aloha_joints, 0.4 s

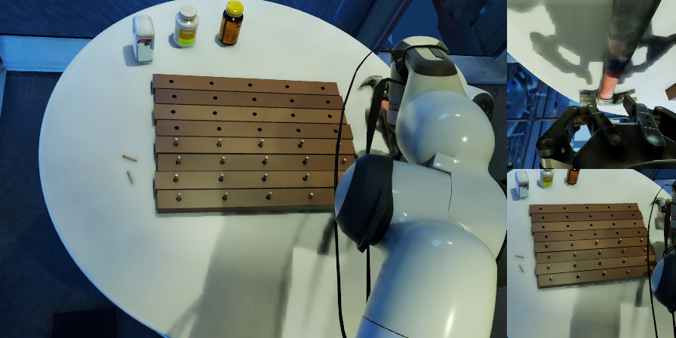R joints -20 68 -8 -64 73 155 -85, 800 -361 36, 69 4 -72, -5 100 1, 48. Camera 105 192 850, 48 -22 -85, -6 -98 21
[-0.354, 1.187, -0.143, -1.122, 1.281, 2.707, -1.488, 0.55]

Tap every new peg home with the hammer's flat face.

[-0.363, 1.247, -0.133, -1.052, 1.291, 2.714, -1.496, 0.55]
